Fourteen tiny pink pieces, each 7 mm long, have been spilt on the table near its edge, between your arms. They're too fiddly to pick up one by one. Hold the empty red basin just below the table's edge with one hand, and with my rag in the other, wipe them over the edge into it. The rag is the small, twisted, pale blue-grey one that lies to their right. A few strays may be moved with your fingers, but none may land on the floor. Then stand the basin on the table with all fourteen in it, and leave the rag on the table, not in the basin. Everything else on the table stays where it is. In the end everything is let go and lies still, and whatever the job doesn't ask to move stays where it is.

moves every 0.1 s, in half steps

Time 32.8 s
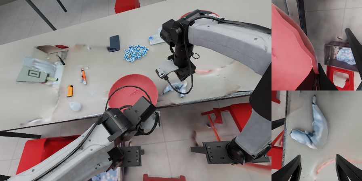C562 R527628323500600496459503591057 L475639279498593536506536407002

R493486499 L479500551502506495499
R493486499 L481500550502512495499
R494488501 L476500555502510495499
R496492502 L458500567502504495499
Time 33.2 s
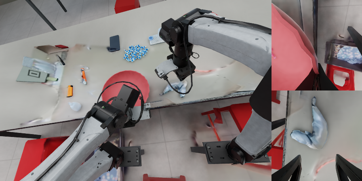C562 R526627323500600497459503591057 L465639287496594535511535407002

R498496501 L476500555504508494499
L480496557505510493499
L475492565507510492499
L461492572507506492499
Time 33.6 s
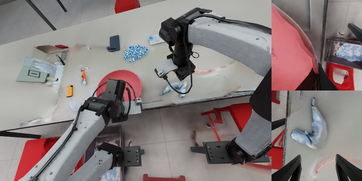C562 R526627323500600497459502591057 L456641292494595532513532406002

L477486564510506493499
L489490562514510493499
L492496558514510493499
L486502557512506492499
